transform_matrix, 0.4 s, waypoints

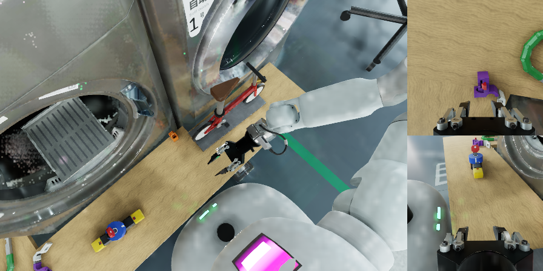R 295 -116 325, 13 78 -62, 98 -18 -3, 49. L 402 583 339, 13 -42 -90, 96 26 2, 40. Camera 203 13 1180, 23 -20 -95, -66 -75 0
right matrix: 0.136 0.982 0.127 0.295 0.602 -0.184 0.777 -0.116 0.787 -0.029 -0.617 0.325; gripper: 0.049
left matrix: -0.229 0.965 0.131 0.402 0.868 0.263 -0.422 0.583 -0.441 0.017 -0.897 0.339; gripper: 0.040

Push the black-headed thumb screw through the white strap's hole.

right matrix: 0.183 0.976 0.120 0.301 0.626 -0.210 0.751 -0.183 0.758 -0.062 -0.650 0.326; gripper: 0.050
left matrix: -0.252 0.959 0.132 0.402 0.861 0.284 -0.422 0.598 -0.442 0.007 -0.897 0.333; gripper: 0.039
